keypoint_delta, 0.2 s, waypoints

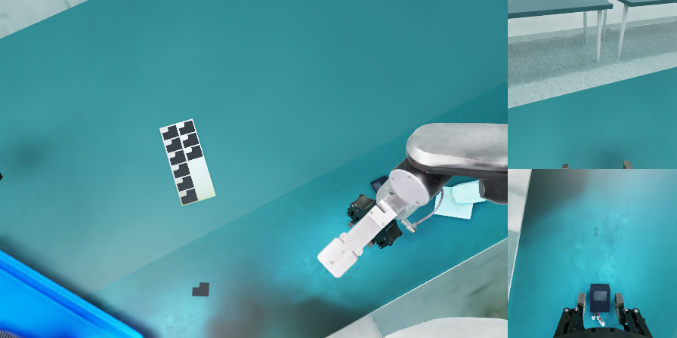R 183 945 166, -15 98 -13, -68 0 73, 37. L -425 820 229, -13 57 81, 98 -2 17, 69. Camera 976, 0 96 28, 100 0 0

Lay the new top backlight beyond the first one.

R500500500497500504503500497
